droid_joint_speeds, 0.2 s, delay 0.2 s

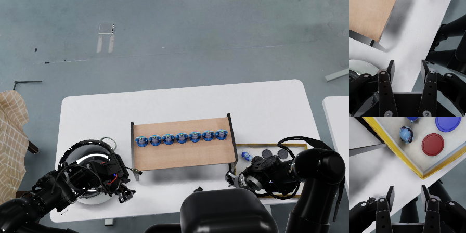R joints 108 -20 -54 110 36 -12 -15, 275 -162 90, 7 10 -99, -66 -74 -13, 47. L joints -104 69 40 -113 106 -27 -27, 260 241 177, 9 -38 -92, -87 -48 11, 48. Camera 10 48 1278, 44 3 -90, 1 -100 -2

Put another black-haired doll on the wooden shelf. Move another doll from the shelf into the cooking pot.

[0.03, 0.00, -0.15, -0.09, -0.29, 0.08, -0.11, 0.46, 0.20, -0.59, -0.23, -0.16, -0.69, -0.07, 0.88, 0.44]
